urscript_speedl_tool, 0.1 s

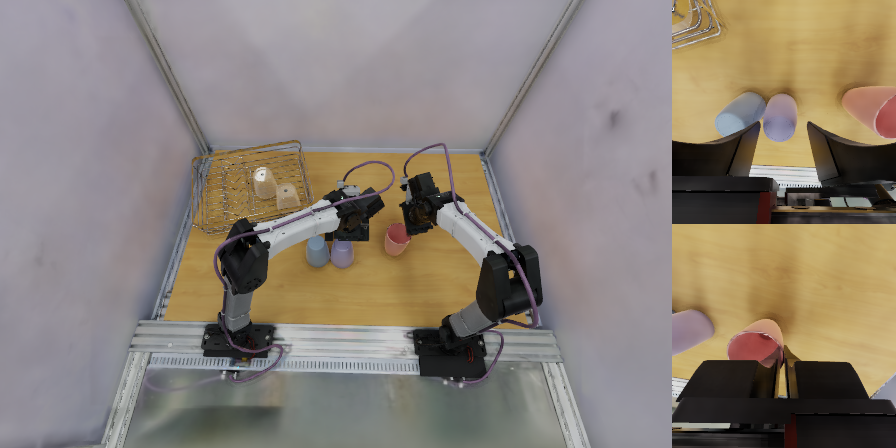R 230 841 478, -10 92 38, 98 3 18, 4. L 28 822 451, -2 89 46, 100 2 1, 74. Camera 945, 0 86 52, 100 0 0

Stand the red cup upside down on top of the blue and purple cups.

speedl(in_tool([0.041, -0.021, -0.071, 0.30, 0.10, 0.15]), a=5) # right
rq_move(255) # right
speedl(in_tool([0.063, -0.009, -0.119, -0.05, 0.01, -0.01]), a=5) # left
rq_move(36) # left
